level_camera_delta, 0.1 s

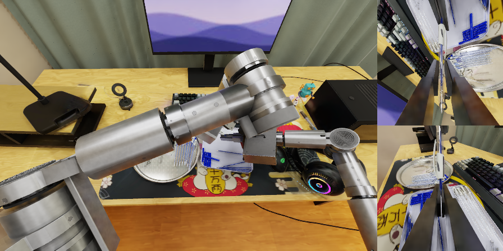R 124 482 296, -85 44 29, 33 1 94, 1. L 74 420 309, -2 93 36, -50 31 -81, 7. Camera 567, 0 81 58, 100 0 0

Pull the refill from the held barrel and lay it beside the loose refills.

R499498501501499498499 L499499501500500500493
